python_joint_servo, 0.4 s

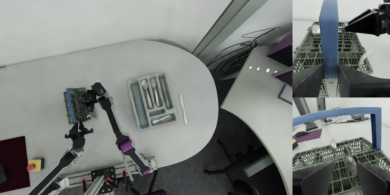R joints 18 139 111 -15 -56 -29, 508 23 142, 13 91 -39, 97 -20 -14, 37. L joints -47 100 53 6 -40 -28, 374 68 135, 87 2 -49, 3 -100 0, 17. Camera 348 -358 1094, 10 -2 -99, -20 -98 0
right.servo_j([0.310, 2.423, 1.932, -0.255, -0.973, -0.507])
right.gripper.move(0.037)
left.servo_j([-0.813, 1.742, 0.931, 0.109, -0.706, -0.489])
left.gripper.move(0.017)

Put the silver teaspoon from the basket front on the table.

right.servo_j([0.330, 2.450, 1.953, -0.224, -0.951, -0.478])
right.gripper.move(0.036)
left.gripper.move(0.000)
